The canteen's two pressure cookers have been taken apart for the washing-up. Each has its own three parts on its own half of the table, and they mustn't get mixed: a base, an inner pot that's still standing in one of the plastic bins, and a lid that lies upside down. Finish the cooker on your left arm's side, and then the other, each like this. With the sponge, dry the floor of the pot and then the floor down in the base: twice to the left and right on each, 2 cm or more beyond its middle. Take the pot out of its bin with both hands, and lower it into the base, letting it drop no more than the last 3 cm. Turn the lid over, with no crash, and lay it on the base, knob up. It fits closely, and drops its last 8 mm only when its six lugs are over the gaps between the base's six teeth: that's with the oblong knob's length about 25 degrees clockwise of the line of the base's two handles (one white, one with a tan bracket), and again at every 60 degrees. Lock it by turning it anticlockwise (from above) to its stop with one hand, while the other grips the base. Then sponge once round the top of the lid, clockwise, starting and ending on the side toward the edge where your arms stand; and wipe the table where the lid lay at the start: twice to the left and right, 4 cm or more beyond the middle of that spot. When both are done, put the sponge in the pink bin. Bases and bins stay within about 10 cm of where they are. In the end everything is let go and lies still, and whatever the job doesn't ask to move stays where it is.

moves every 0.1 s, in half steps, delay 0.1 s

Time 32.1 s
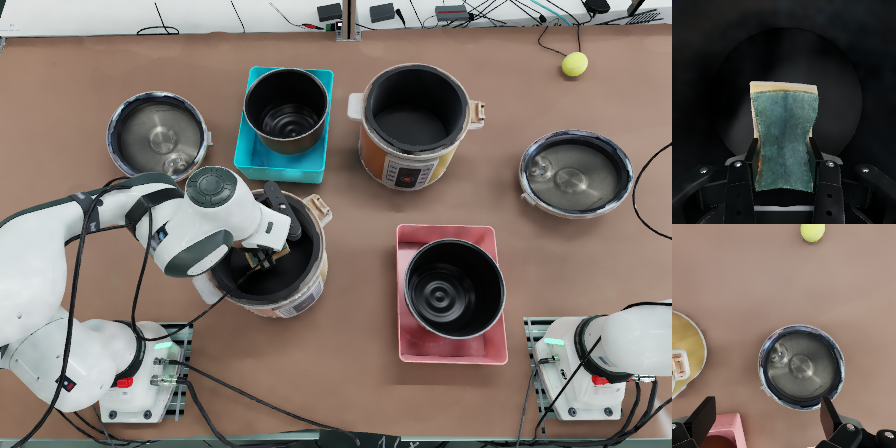C571 R644647400498600496598501483088e642593286 L458726310501600500550499413044e382590247

L512588504
L518564509
L536550509
L554544508
L576544506
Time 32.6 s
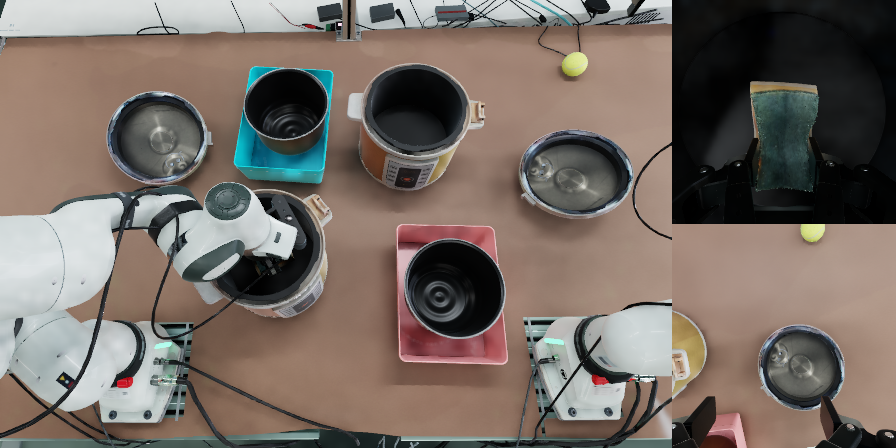C571 R644647400498600496598501483088e642593286 L460737310500600499550499413044e391590259

L588546505
L536534503
L480522501
L418516503
L376510502
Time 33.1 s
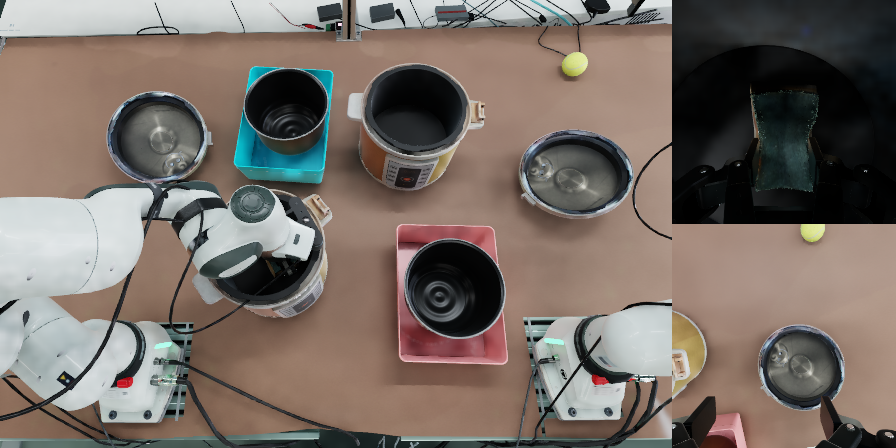C571 R644647400498600496598501483088e642593286 L465739311500600498551498414044e395591264

L364514498
L364518496506500504490
L432524492506500504490
L500530490
L566530490
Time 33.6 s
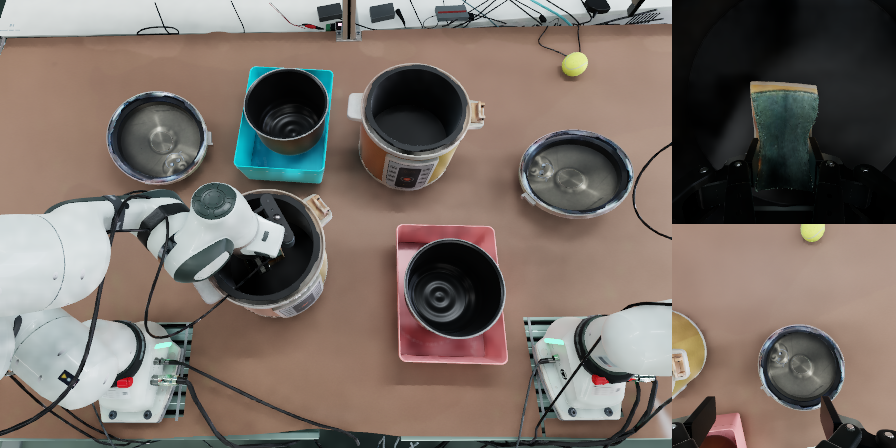C571 R644647400498600496598501483088e642593286 L452739312501600499550499414044e391590259

L612530494
L626526496
L620524496
L544522497492498500490
L472514497494498502490
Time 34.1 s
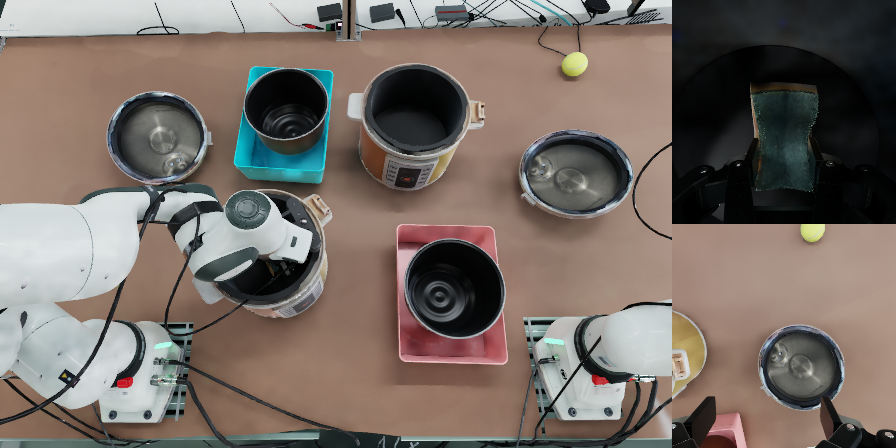C571 R644647400498600496598501483088e642593286 L468739311501600501550501413044e395591263

L408512497
L364508496
L352512495
L354518491504500506490
L428524490
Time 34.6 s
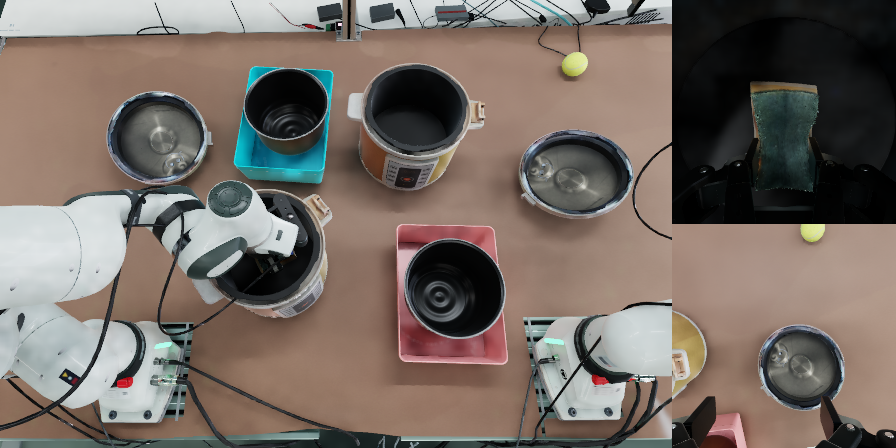C571 R644647400498600496598501483088e642593286 L455739312501600498551498414044e393590261

L500530490
L568530490
L614530494
L628526494
L622524494494498498490
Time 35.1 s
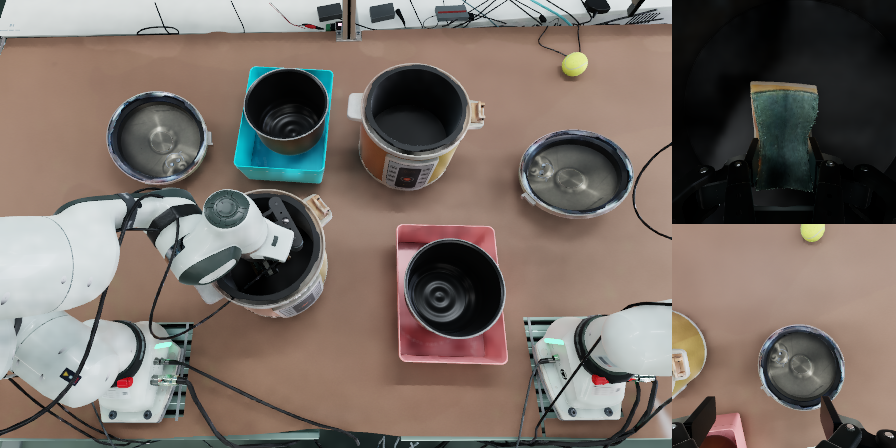C571 R644647400498600496598501483088e642593286 L461739311500600503550503413044e393590260

L552522496492498500490
L488518498492498502490
L444502498
L422488498
L426434496
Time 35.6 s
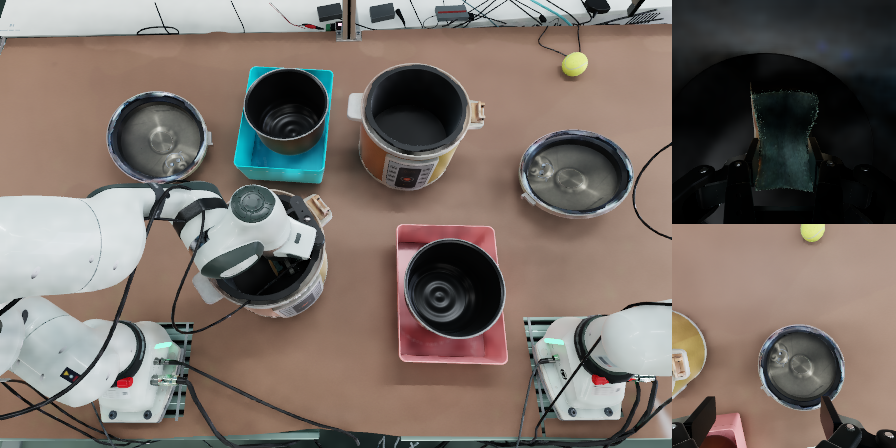C571 R644647400498600496598501483088e642593286 L466739311501600498551498414044e394591262

L438384496
L462338497506502502490
L478312495510502498490
L488296494508502498490
L492290494506502498490
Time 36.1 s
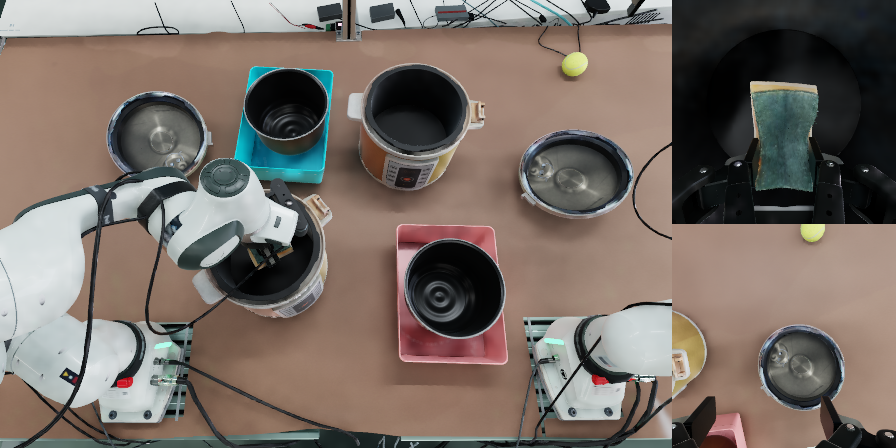C571 R644647400498600496598501483088e642593286 L459713311499600498551499414044e382591244

L494354496
L498422500
L498482502
L500514502
L500518504
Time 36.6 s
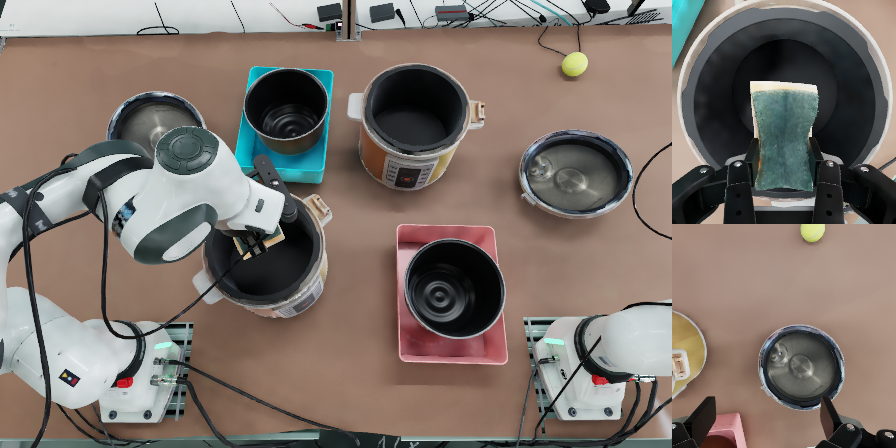C571 R644647400498600496598501483088e642593286 L458692310500600501550500414044e373594231

L502518504
L502516504
L504514504
L504508506
L506502506
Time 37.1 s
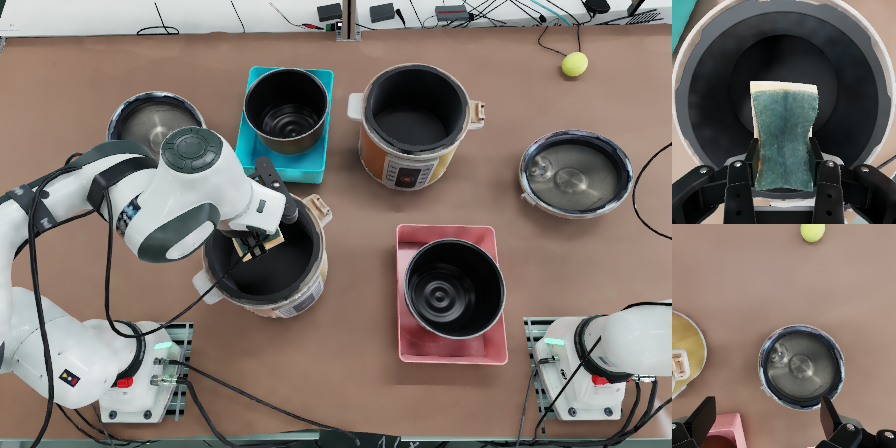C571 R644647400498600496598501483088e642593286 L458695310499600499550499414044e374594232

L504498506
L504496504
L502496504
L500496502
L500496502
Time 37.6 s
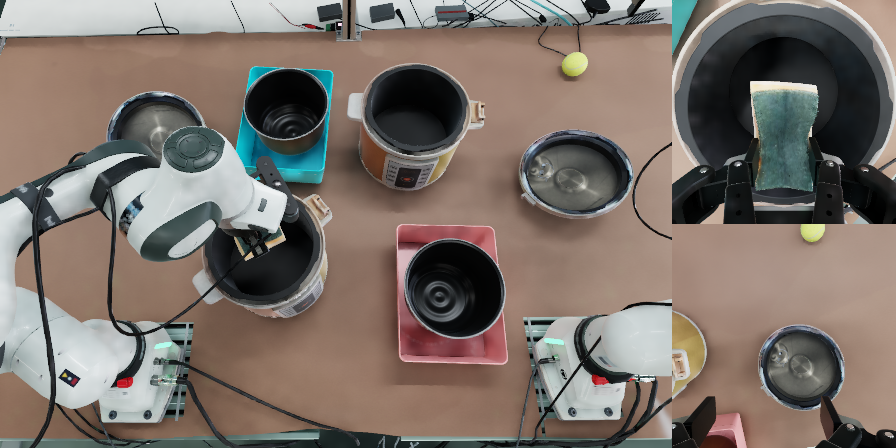C571 R644647400498600496598501483088e642593286 L459695311500600499550499414044e374594233

L500496500
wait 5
R444514498502506502500 L461494539502490500490
R390528495504512504500 L425488580502482500490
R340542493506516504492 L392482613500474500490
R314550486506516506492 L376480628500470500490
R311552478506518506489 L372480628500470502490
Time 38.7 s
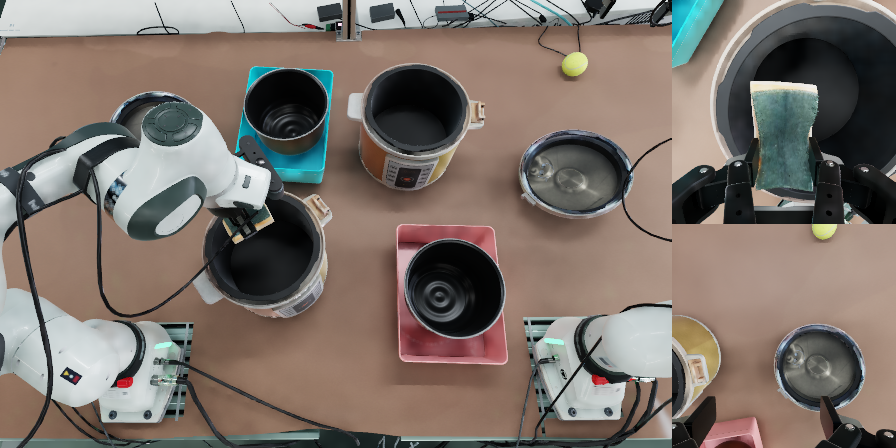C571 R625652401498600497597502476080e640592286 L447693325501600500559500419044e375593234

R319548474508518508500 L376480624498470502490
R327546473508520508493 L382486622498470502490
R329544475508520510500 L384496624496470502490
R329544475508520510492 L405546609494472502490
R329546479506520510500 L423592594494474502490
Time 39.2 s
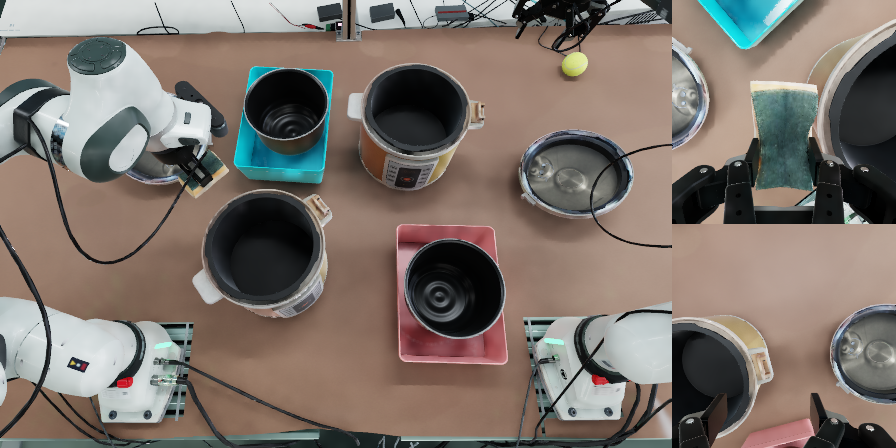C571 R590660399494600503593506465073e634593286 L424690347501600502574500432044e378592240

R326548483506520508492 L458642563496478502490
R322552488504520508500 L481672535496480504490
R322556494504518508493 L494688512496482504490
R322556500504518508500 L496690500498480504490
R324554506504518506493 L496686498498480502490
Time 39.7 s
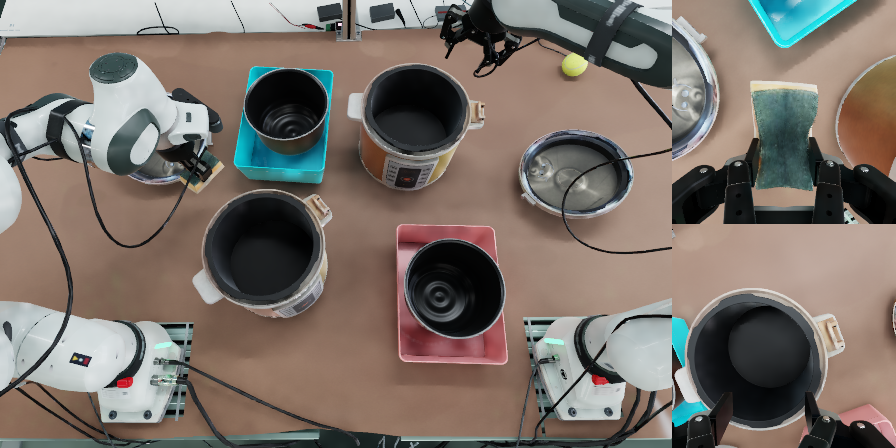C571 R556669394489599507587513453061e627595289 L419718356501600500581499441044e384590260

R324550510506518504500 L496682498498480502490
R321548514506518504492 L496674498498482502490
R319548514508518504500 L498670498498482502490
R317548516508518504492 L500632498498486500490
R315548516508518504500 L502596498498490500490
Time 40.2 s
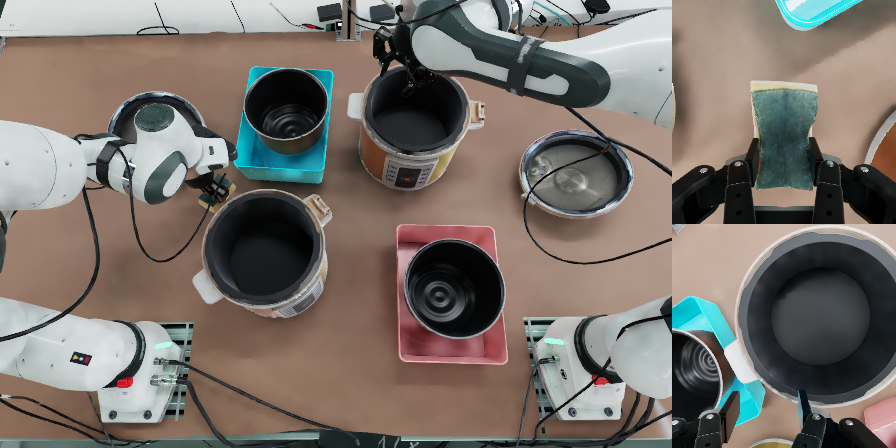C571 R523678391485598510580518443053e615603298 L418749355500600500585500448044e389594283

R319558516508518504493 L500556502500492498490
R321570518508520506500 L500528508502494500490
R347602521508518506495 L496510508502494500490
R371630524508518506500 L496504504502494500490
R415660527508514504500 L496502502502494500490
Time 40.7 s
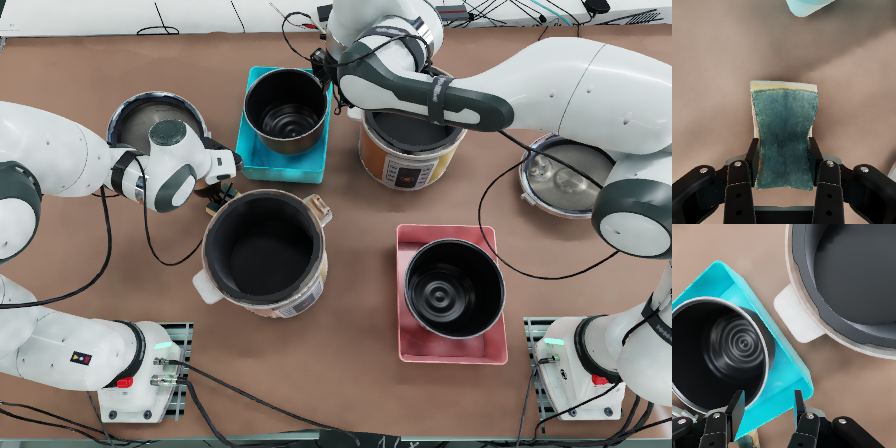C571 R492693389482597514572523434044e600616306 L419757355500600499586500448044e392598293

R451676528508512502500 L496504500
R477624525508508500500 L496504500500494500531
R493568520506506498500 L496504500500494500531
R500516512506502498500 L496504500500496500531
R502488508506500498500 L498504500500496498524
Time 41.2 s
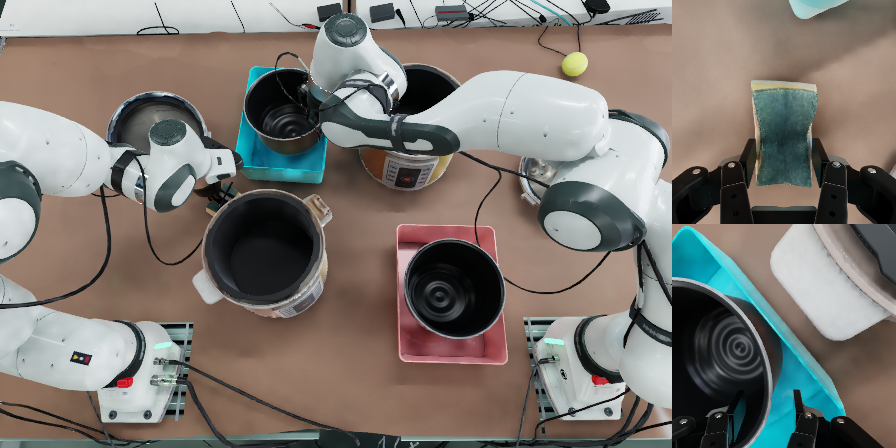C571 R486717392481597515568524430044e592627310 L419757355500600499587500450065e391598293

R500484506506500498500 L498504498500498498510
R502488504506500498500 L500504496
R504492502506500496500 L504502494
R504498502 L506500494
R504500500 L504500496
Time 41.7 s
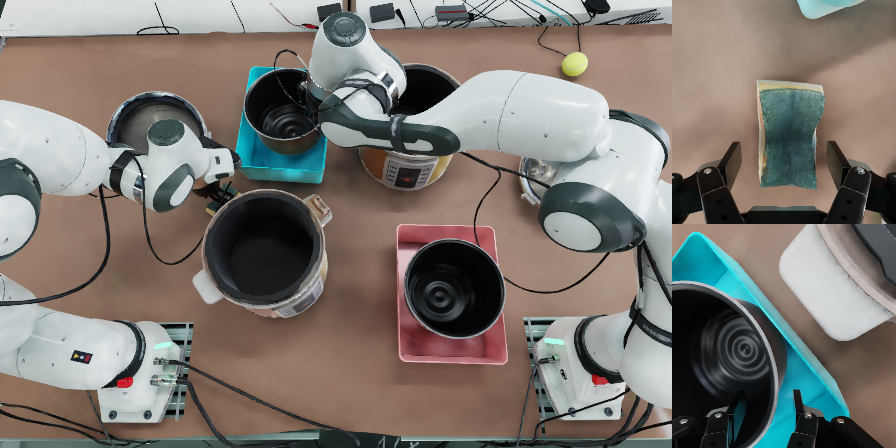C571 R485715393482597518568526431044e592627310 L418757355500600499587500451075e391598293

R504502500
R506502500
R504502500
R504502498 L500450498
R502502496 L500402498
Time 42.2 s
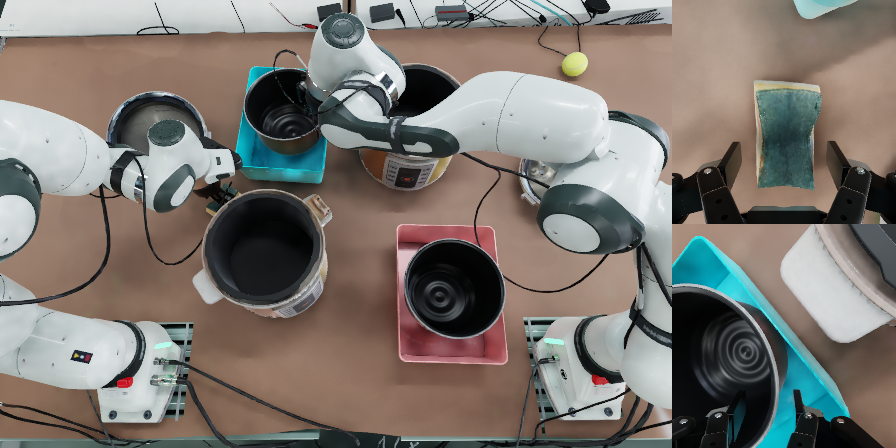C571 R486715393482597519568526431044e592627310 L419757355500600499587499451075e390597290

R502502496 L500350500500506500500
R502502496 L496308502502510502500
L503294524502516502500
L513300544502518502500
L531340581500518500493
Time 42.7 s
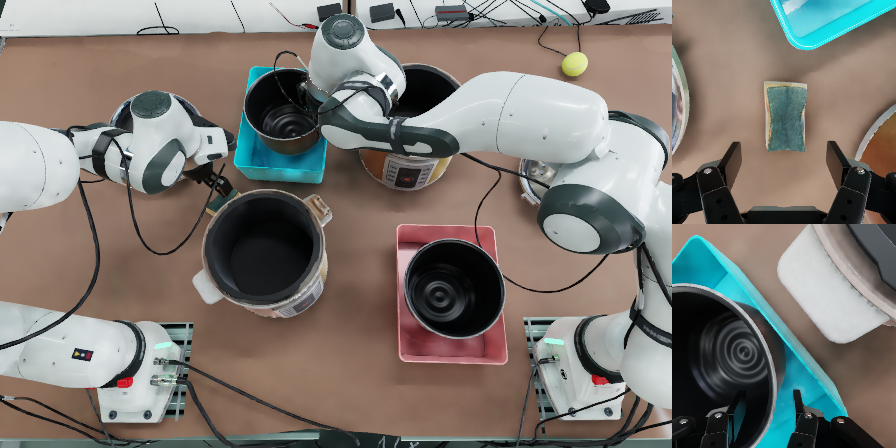C571 R486715393483597519568526431044e592627310 L420730359500600500585500447075e388592276

L546382614498518500493
L560430642496516500488
L563464660494516500494
L565486674492518502490
L564496682492518504494
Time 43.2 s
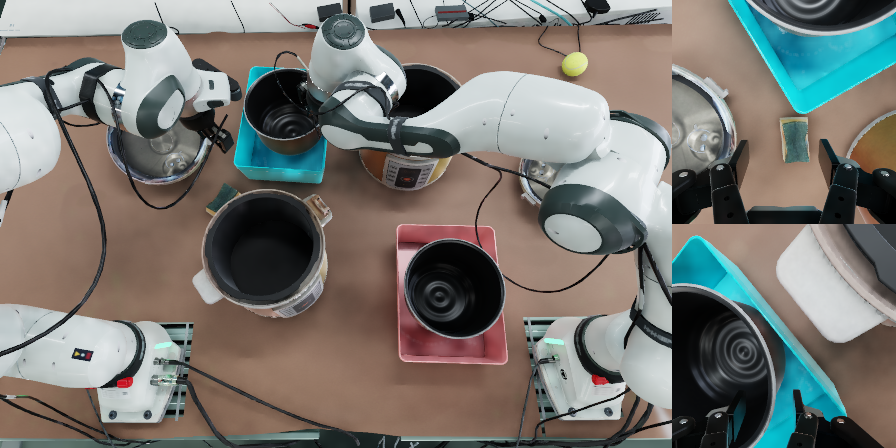C571 R486715393482597519568526431044e592626309 L429712382502600503580501441063e389594280

L564494686492518504490
L564488688494518504494
L564482686494518504490
L564478684496518504495
L557504658496516506493
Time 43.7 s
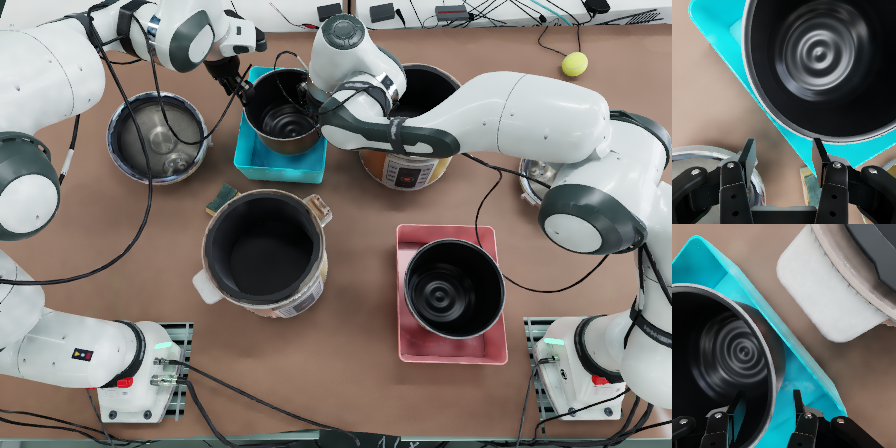C571 R486715393482597519568526431044e592626309 L440710413503600501575499434048e394607305

L548530632496514506500
L535542593498512506500
L526538569498510506500
L513516542498508508500
L505496524500508508500
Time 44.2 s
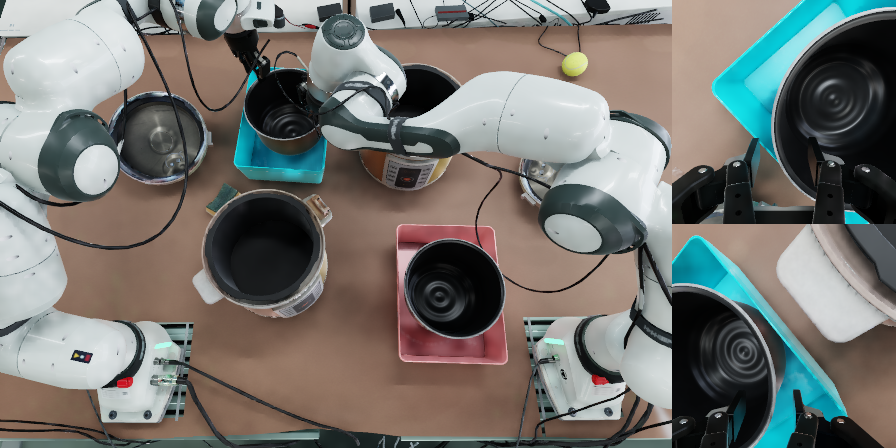C571 R486715393482597519568526431044e592626309 L447718430504600499572497431045e398623321

L502484514500508508500
L500480506500508508500
L498484502500506508500
L498488502500506508500
L498492502500504508500
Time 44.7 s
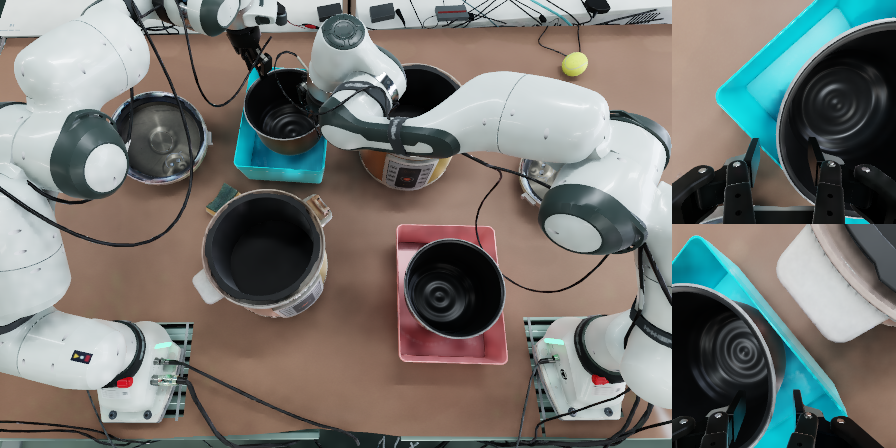C571 R486715393482597519568526431044e592626309 L447717431503600499571498430045e399626323

L498496504500504506500
L498500504
L498504504
L498504504
hold
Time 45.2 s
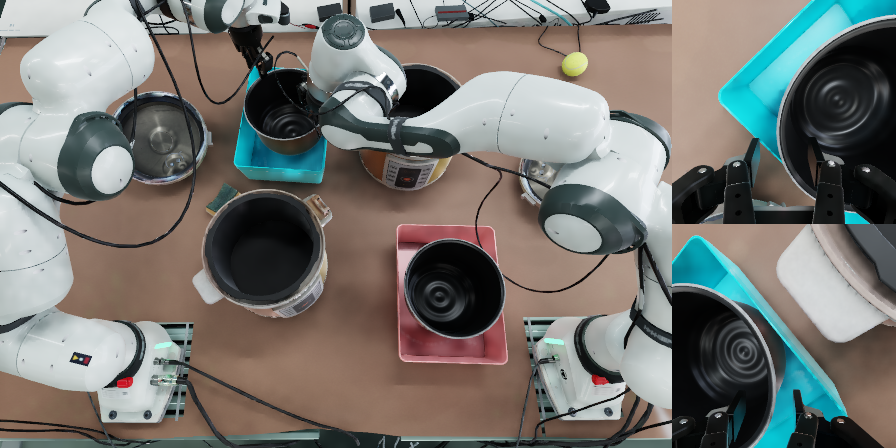C571 R486715393482597519568526431044e592626309 L447716432500600499570500429045e401627323

hold
hold
L500496498
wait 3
R494526506 L500526496
R490552512 L500552496
R486564514 L500566496
R483568517 L500570500
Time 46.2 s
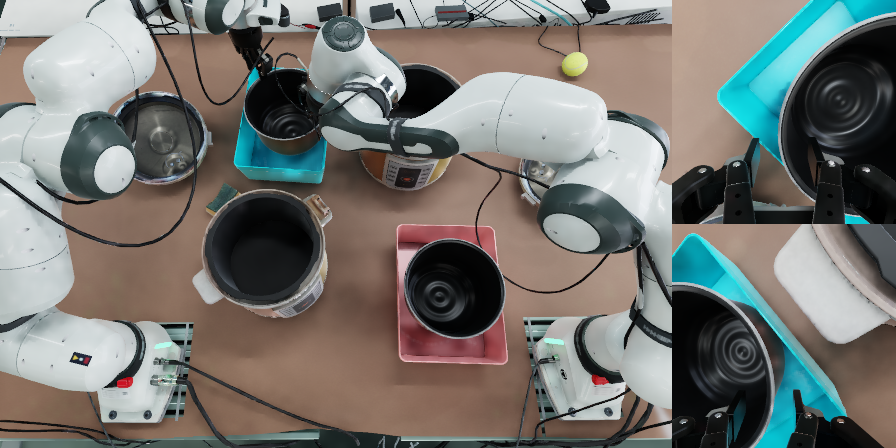C571 R486719393482597518568525431044e592628310 L447720432499600498570499428045e401628324

R485554518 L500556502
R485536518 L500538502
R487516518 L498518502
R488504516 L498506502
R490500514502500500460 L498502502504498498460
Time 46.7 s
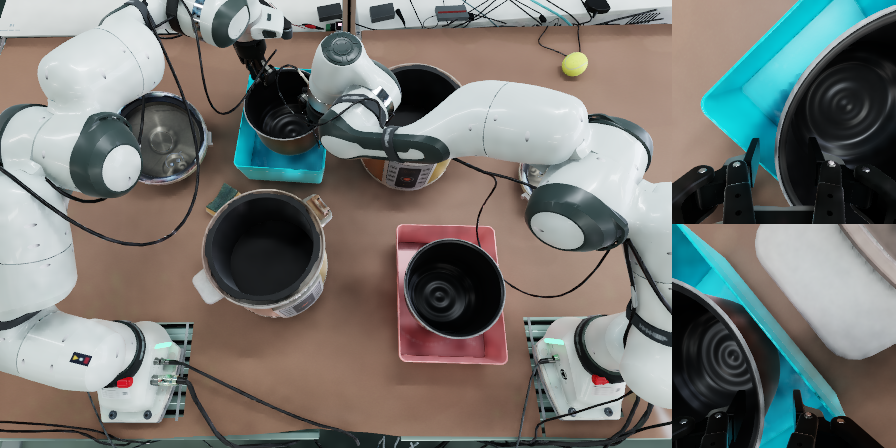C571 R485726393482597518568525431044e590631312 L447727432500600497570499428045e401631326

R490500514502500500460 L498502502504498498460
R492504512502500500460 L498502500504498498460
R492504510500500500474 L496504498504498500472
R496508506500500498488 L494500498502498500488
R498508506500500498488 L494500496502498500488
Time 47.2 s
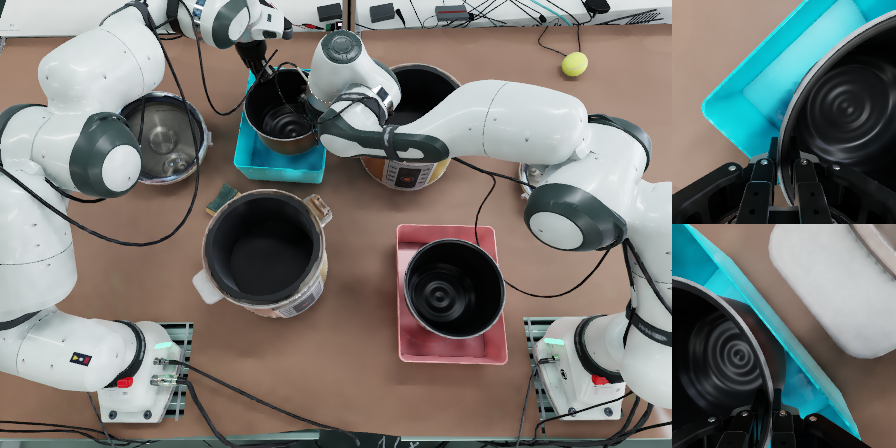C571 R484725394481596518568526431012e590632312 L448727432500600499570499428013e401630325

R498508506500500498488 L494500496502498500488
R498508506 L494500496
R498508506 L496498496
R498508504 L496498496
R498508504 L498498496
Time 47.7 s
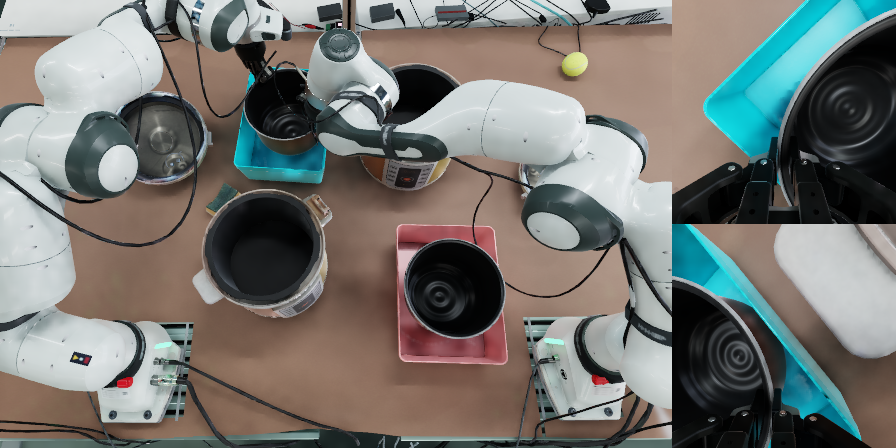C571 R484725395482597518568525431012e589633312 L447728432501600501570500428013e401629325

R500490504 L498478496
R500470502 L498458496
R500432502 L500422496
R500396502 L502388496
R502364500 L504362494
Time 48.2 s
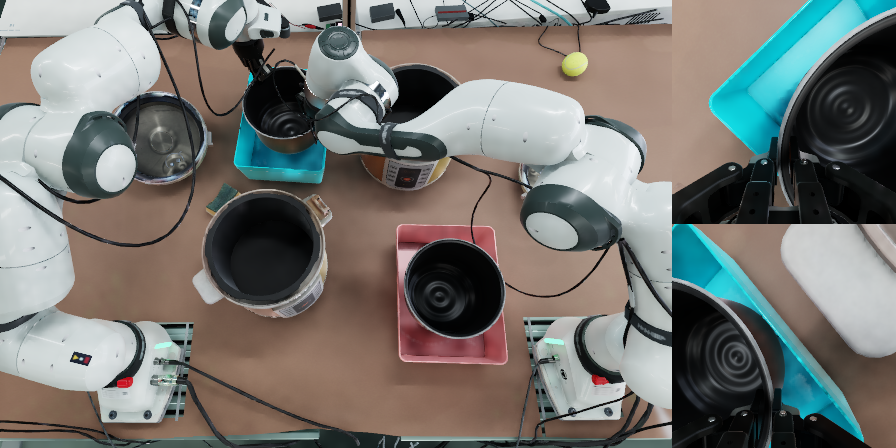C571 R483722395482597518568525431013e589632312 L446723432500600501570501429012e400627323

R504346496 L508350494
R506340486 L512352486
R509342476 L517360477
R509352456 L517372459494502498490
R508358440 L518382445494502498490
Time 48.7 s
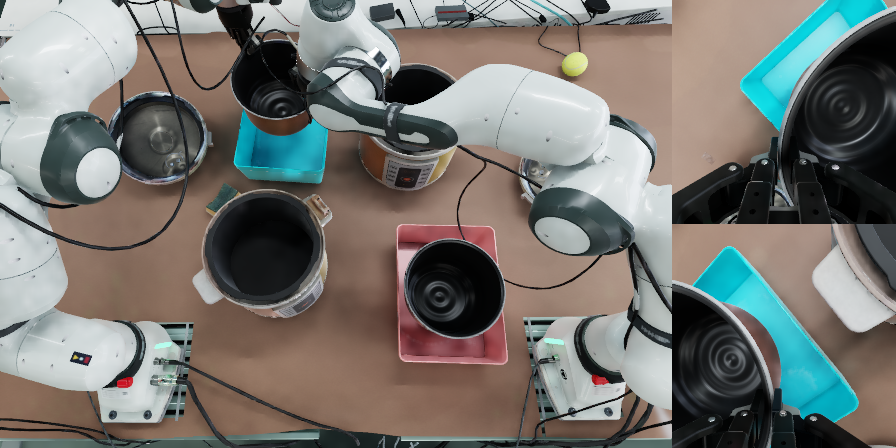C571 R483699395483597520569526432013e590628309 L444697431499600502571503429012e399619318

R506368422 L516390426494502498490
R505372408 L515396412494502496490
R505376396496502504490 L515402400494502496490
R505378390496502504490 L515404392494500494490
R508382384496502504490 L516410386494500494490
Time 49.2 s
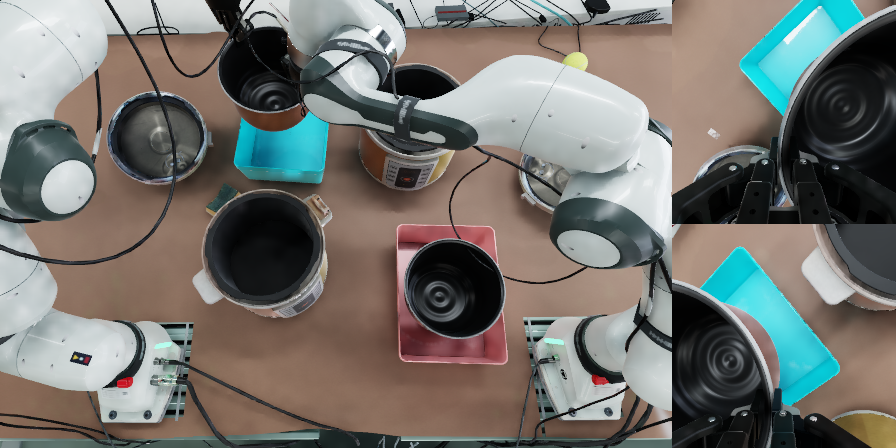C571 R481680383484597520569525432012e592620302 L443678420497600502570504429012e397609308

R510386380 L518414383494500494490
R508402372498502506490 L518428375494500494490
R510414366 L518442369494500494490
R510434360 L518462363494500492490
R513448356 L521476357494500492490
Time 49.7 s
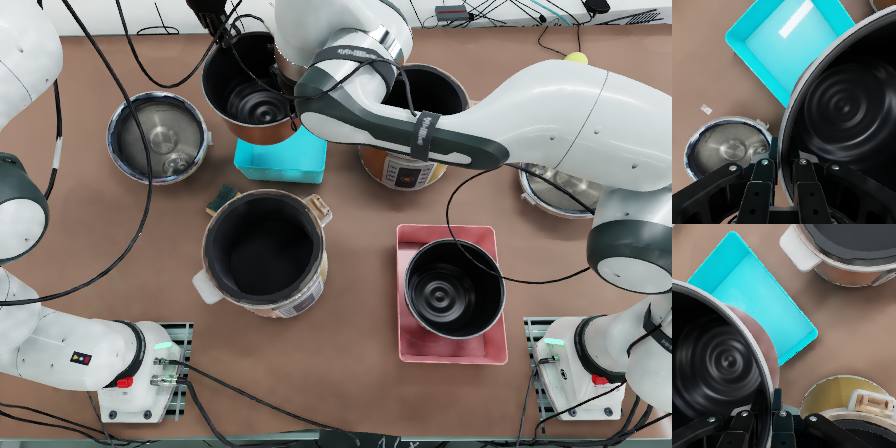C571 R479667363484597519568525431012e596611294 L442665400496600501570503429012e393598291

R513460354 L521486357496500492490
R512468358 L520492359498500492490
R512472362 L520494363500500492490
R512472366504500506490 L520492365502500492490
R514470368506500506490 L520490367502500490490
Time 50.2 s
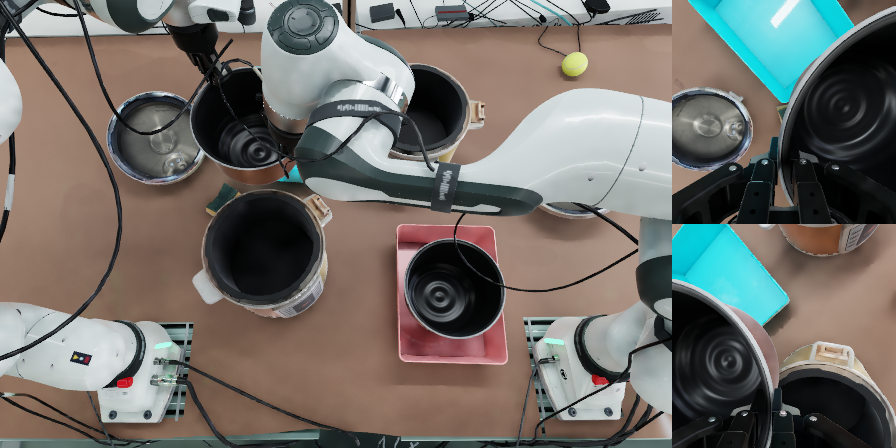C571 R478666338484597516569522431012e601604284 L440665375496600498570501429012e388591270

R514470368506500506490 L522488367504500490490
R516468376506500506490 L524486375504500492490
R516468384506500506490 L524484383504500492490
R517468394506502506490 L525484395504500492490
R517468400506502508490 L525484401504500492490
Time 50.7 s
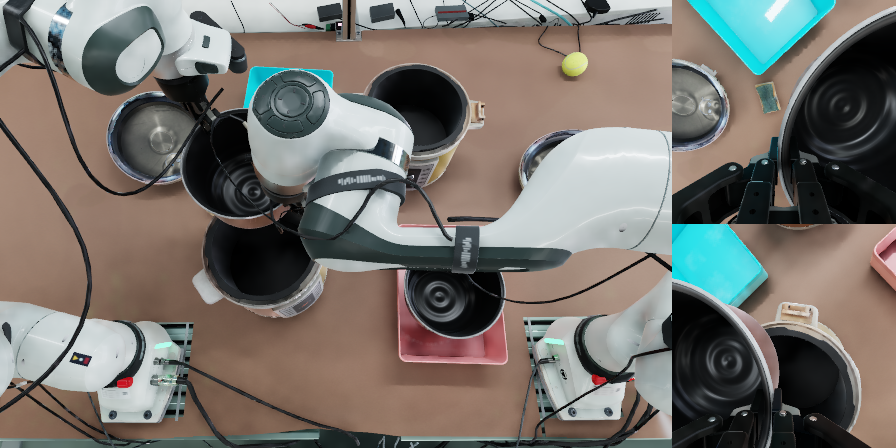C571 R477666316485598516569522431012e604600278 L439665353496600498570501429012e384590249

R517468406506502508490 L527484407502500492490
R517468410506502508490 L527482409502500492490
R517466420506502508490 L527480421502500492490
R516464430506502508490 L526478431502500492490
R516464438506502508490 L526478439502500492490
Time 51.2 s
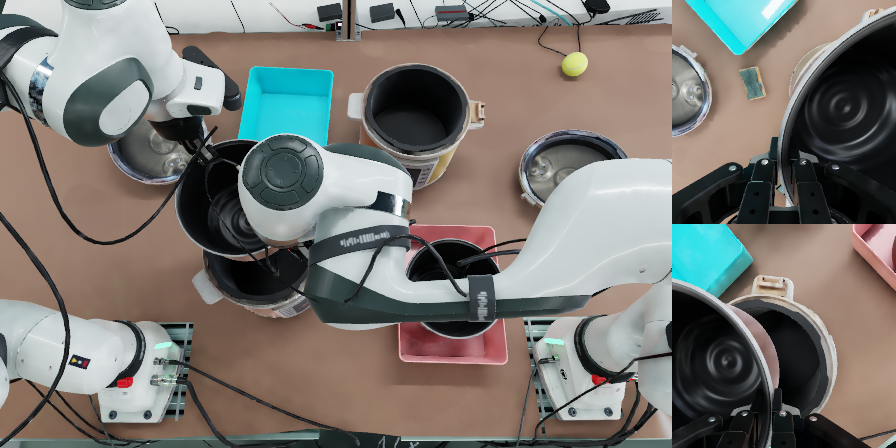C571 R476667301485598516569522431012e606598274 L438666338497600499570501429012e380593235

R516464442504502508490 L526478443502500494490
R517464459504502508490 L529478459500500494490
R521462473504502508490 L531476473500502494490
R522462485506502508490 L532476485500502492490
R522462491506502508490 L534476491500502492490
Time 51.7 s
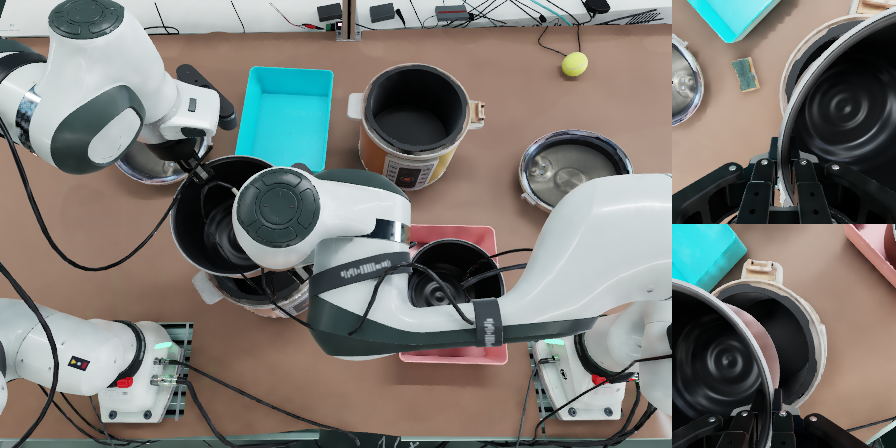C571 R475667295485598516569522431012e606598272 L437666332497600499571502429012e377595229

R522464491506502508490 L534476491500502494490
R522464491506502508490 L534476493500502494490
R520466493504502508490 L532478493500502494490
R516470497504502506490 L526480495
R508476498 L516486497
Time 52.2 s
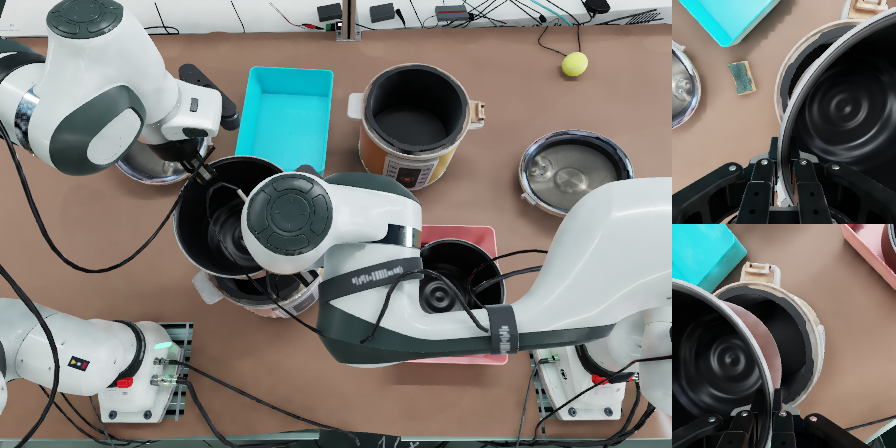C571 R478664294483597518568524431012e609596271 L440664331500600500570500429012e377595229

R500486502 L508492498
R494494504
R492500504 L498504500
R492502504 L498506500
R492502504 L498506500
R492502504 L498506500
R492502504 L498506500
R492502504 L498506500
R492502504 L498506500
R492502504 L498504502
R492502504 L498504502
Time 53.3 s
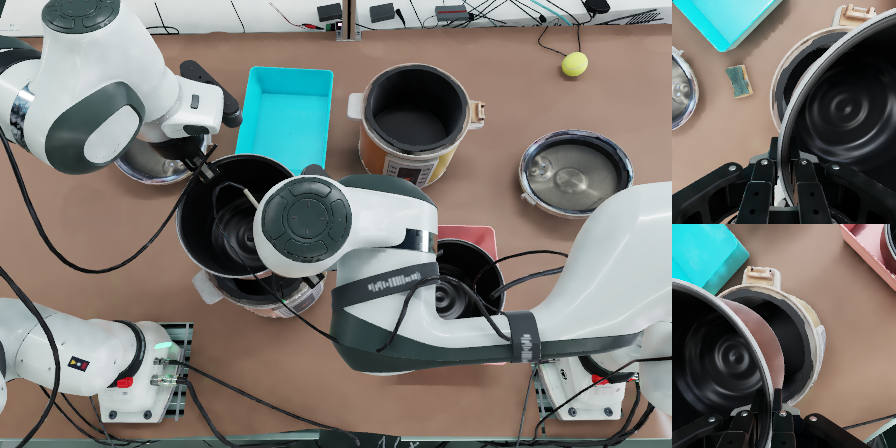C571 R479662293482597519568526431012e612595270 L441663331500600500570500429012e377595229

R494500504
R494500504
R496498504
R496498504
R498496504
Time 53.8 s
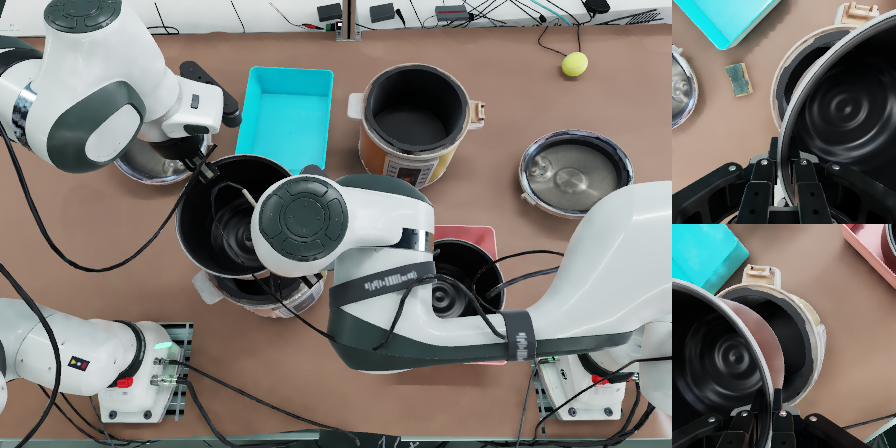C571 R478662293482597518568526431012e611595270 L441663331500600499571499429012e378595229

R498496504
R500496504 L504498500
R500496504 L504498500
R502512502498498500490 L506518498
R502526502496498498490 L508536498498502498490
R504542502 L508554498496502496490
R506554502494500498490 L510566498496502496490
R508562500 L514572496496502496490
R512564500 L516570497498504494490
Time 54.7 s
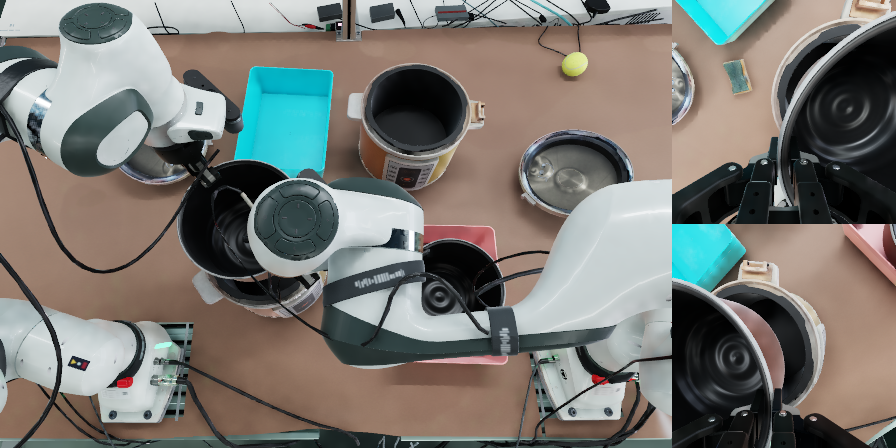C571 R477669294483597517568524431012e609596271 L439671331499600497572499430013e378594231

R514572498 L518576495500504494490
R514578496 L520580495500504494490
R516586497 L520588495502506494490
R516592499 L522592495502506492490
R516594501 L522594499502506492490
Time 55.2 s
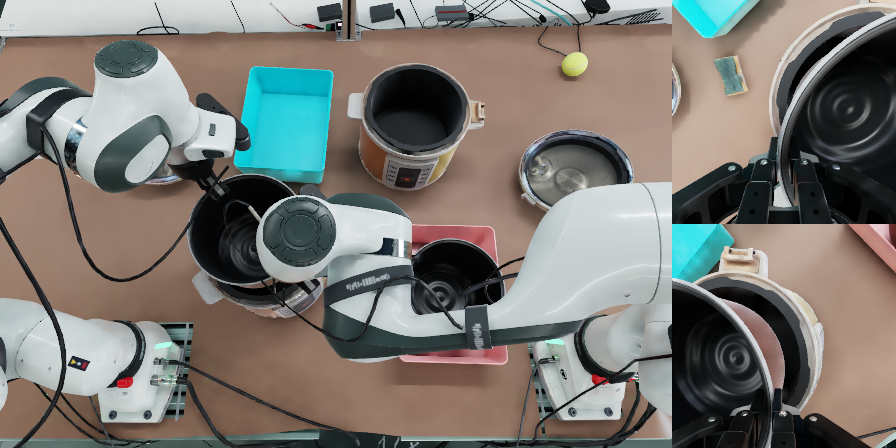C571 R477684293483597515568523430012e607598272 L439687331498600496572498430013e379593233

R516596503 L522594499502504492490
R516584505 L522582501504504492490
R514574504 L520572501504504492490
R512558504 L518554501504504494490
R512544504 L518542501502504494490
